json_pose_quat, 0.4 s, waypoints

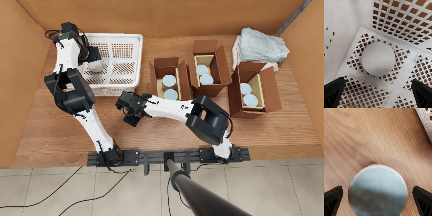R 217 173 44, 18 34 -92, 88 -47 0, 90. L 503 407 109, 35 12 -93, 31 -95 0, 90. Camera -27 33 790, 34 -1 -94, -3 -100 0
{"right": {"position": [0.217, 0.173, 0.044], "rotation": [0.100, -0.840, -0.507, -0.167], "gripper": 0.090}, "left": {"position": [0.503, 0.407, 0.109], "rotation": [0.031, -0.970, -0.153, -0.187], "gripper": 0.090}}

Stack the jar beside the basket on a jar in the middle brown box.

{"right": {"position": [0.217, 0.172, 0.041], "rotation": [0.098, -0.840, -0.507, -0.164], "gripper": 0.087}, "left": {"gripper": 0.091}}
